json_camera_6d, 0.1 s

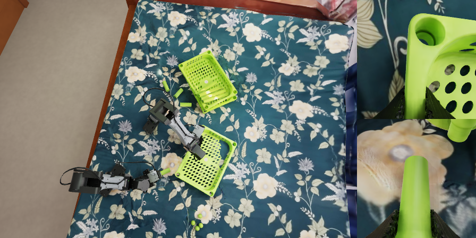R -115 338 1191, 72 -12 68, 40 88 -27, 29. L 125 101 1244, 36 -26 89, 88 41 -24, 15. Camera 1265, 0 -29 -96
{"right": {"position": [-0.115, 0.338, 1.191], "rotation": [0.562, -0.462, -0.686, 0.398, 0.878, -0.266], "gripper": 0.029}, "left": {"position": [0.125, 0.101, 1.244], "rotation": [0.307, -0.872, -0.381, 0.880, 0.412, -0.236], "gripper": 0.015}}

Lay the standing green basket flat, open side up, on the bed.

{"right": {"position": [-0.115, 0.338, 1.191], "rotation": [0.562, -0.462, -0.686, 0.397, 0.878, -0.266], "gripper": 0.000}, "left": {"position": [0.130, 0.096, 1.256], "rotation": [0.241, -0.877, -0.417, 0.883, 0.376, -0.280], "gripper": 0.000}}
